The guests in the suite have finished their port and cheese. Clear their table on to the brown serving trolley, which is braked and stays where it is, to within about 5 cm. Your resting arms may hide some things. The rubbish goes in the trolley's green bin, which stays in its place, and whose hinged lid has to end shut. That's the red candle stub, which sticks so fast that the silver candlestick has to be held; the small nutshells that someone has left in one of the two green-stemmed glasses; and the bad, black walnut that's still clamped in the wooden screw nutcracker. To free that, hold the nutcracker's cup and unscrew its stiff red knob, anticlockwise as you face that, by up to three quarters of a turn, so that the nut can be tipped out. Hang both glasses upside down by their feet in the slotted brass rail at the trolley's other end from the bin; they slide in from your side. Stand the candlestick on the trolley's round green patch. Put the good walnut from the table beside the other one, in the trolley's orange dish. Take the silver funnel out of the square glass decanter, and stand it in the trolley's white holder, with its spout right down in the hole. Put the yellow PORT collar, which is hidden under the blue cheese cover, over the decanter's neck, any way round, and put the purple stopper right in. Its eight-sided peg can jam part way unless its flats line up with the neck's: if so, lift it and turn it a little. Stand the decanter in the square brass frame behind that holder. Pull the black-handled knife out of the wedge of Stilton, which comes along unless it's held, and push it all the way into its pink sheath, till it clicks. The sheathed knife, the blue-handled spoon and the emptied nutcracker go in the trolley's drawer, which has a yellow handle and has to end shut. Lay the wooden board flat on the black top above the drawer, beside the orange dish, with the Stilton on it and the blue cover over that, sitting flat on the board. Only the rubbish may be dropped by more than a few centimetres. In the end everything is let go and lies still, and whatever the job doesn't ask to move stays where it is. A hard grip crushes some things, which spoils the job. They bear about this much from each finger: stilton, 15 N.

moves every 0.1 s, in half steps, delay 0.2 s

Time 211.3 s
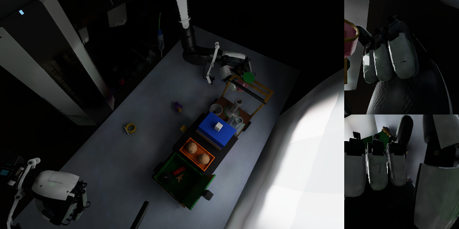C565 R430641238504594465400501490025 L569651348531482407595500531043

L514498486
L514498486
L516498486
L516496488
L514498488
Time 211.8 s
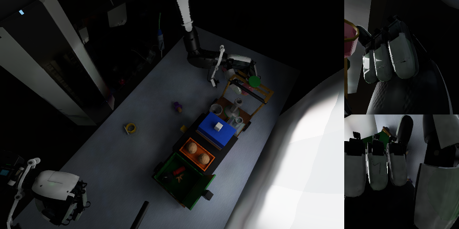C565 R430641238504594465400501490025 L573651344531482407595500532043

L514496488
L511498489
L507496493
L504498497
L502496498
